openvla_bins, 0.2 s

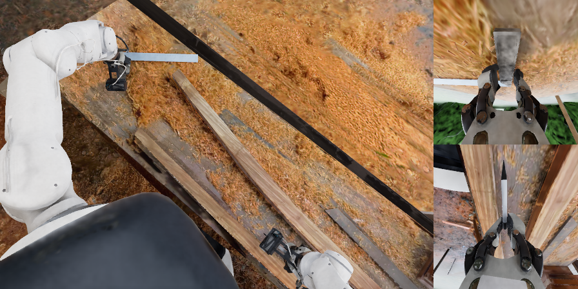R 223 341 943, -17 13 98, 64 -74 21, 9. L -368 -301 1172, 1 10 99, -100 -1 1, 30. Camera 1071, 0 -26 -97

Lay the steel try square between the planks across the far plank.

123 141 125 128 128 128 0 128 128 128 128 128 128 0
